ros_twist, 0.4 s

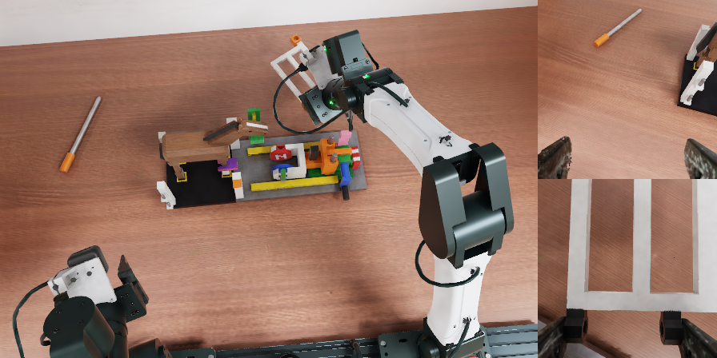R 507 -91 92, 45 21 -87, 51 -86 6, 64. L 161 298 220, 78 24 -58, 30 -95 0, 63. Camera 49 61 910, 33 -4 -94, -8 -100 1

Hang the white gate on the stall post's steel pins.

right_twist: {linear: {x: -0.093, y: 0.002, z: 0.107}, angular: {x: -0.09, y: -0.22, z: 0.42}}
right_gripper: {position: 0.050}
left_twist: {linear: {x: 0.000, y: 0.000, z: 0.000}, angular: {x: 0.00, y: 0.00, z: 0.00}}
left_gripper: {position: 0.062}
